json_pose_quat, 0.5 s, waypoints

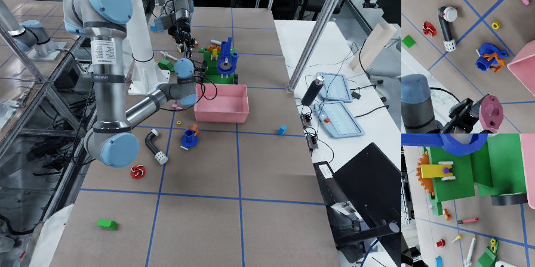R 297 -191 304, -6 82 -57, -15 -57 -81, 54. L 287 -141 357, 15 -87 -47, 69 43 -58, 44. Camera 420 -1132 1012, -3 57 -82, 100 5 0
{"right": {"position": [0.297, -0.191, 0.304], "rotation": [0.462, -0.883, 0.054, 0.060], "gripper": 0.054}, "left": {"position": [0.287, -0.141, 0.357], "rotation": [0.253, 0.288, 0.807, -0.448], "gripper": 0.044}}

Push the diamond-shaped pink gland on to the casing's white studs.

{"right": {"gripper": 0.013}, "left": {"position": [0.290, -0.171, 0.308], "rotation": [0.182, 0.435, 0.804, -0.362], "gripper": 0.045}}
